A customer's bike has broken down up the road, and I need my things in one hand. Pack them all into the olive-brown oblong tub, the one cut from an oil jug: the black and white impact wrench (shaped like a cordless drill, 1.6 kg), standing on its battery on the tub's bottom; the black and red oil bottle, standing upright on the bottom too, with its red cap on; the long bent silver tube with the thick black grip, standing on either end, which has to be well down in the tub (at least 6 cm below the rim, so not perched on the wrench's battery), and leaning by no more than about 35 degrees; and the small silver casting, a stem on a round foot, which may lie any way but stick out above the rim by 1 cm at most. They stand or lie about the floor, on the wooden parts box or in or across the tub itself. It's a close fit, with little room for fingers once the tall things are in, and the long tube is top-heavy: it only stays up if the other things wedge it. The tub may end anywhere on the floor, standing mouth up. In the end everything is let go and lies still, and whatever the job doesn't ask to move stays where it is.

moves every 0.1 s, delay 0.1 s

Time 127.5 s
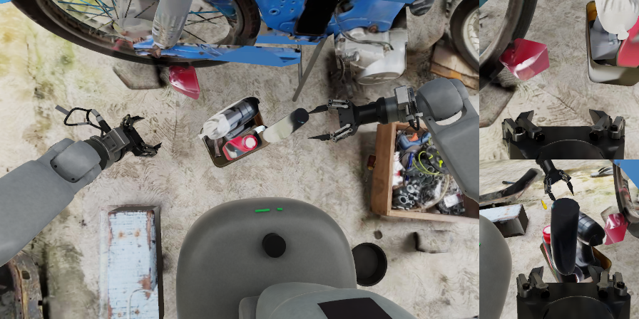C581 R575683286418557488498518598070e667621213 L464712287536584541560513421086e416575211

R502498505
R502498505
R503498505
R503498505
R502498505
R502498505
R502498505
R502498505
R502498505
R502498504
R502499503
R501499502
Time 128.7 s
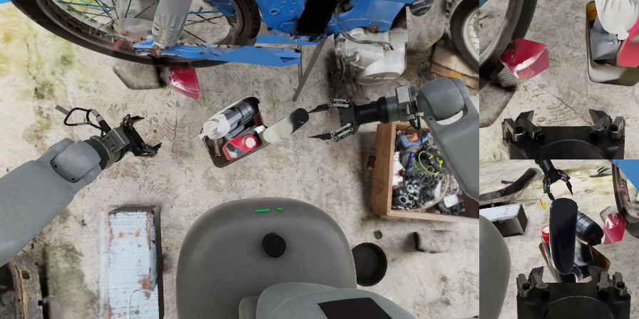C581 R576683286419557488498518598070e667621213 L464712287536584541560513421086e416575211

hold
hold
hold
hold
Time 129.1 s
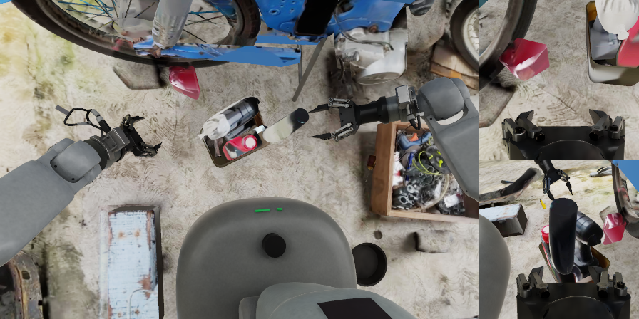C581 R576683286419557489498517598070e667621213 L464712287536584541560513421086e416575211

hold
hold
hold
hold
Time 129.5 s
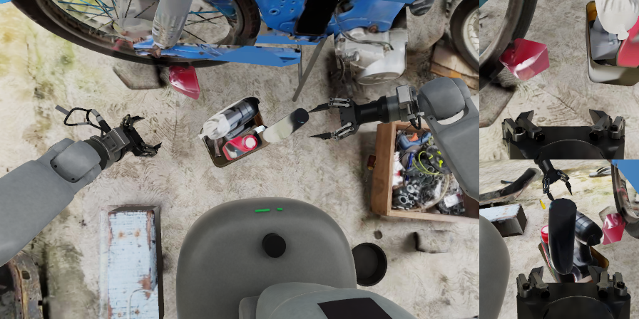C581 R576683287419557489498517598070e667621213 L464712287536584541560513421086e416575211

done
